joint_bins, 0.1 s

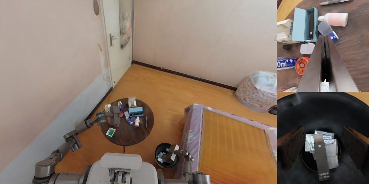R joints 110 -74 -81 -45 48 64 -95, 456 -379 299, 29 44 -85, 87 -48 5, 51. L joints -131 -81 147 -104 -32 75 18, 602 83 743, 41 -53 -74, -91 -19 -37, 0. Camera -114 -56 1858, 69 1 -72, 5 -100 3

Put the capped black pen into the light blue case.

128 128 128 128 128 128 128 138 128 129 128 126 128 129 127 0
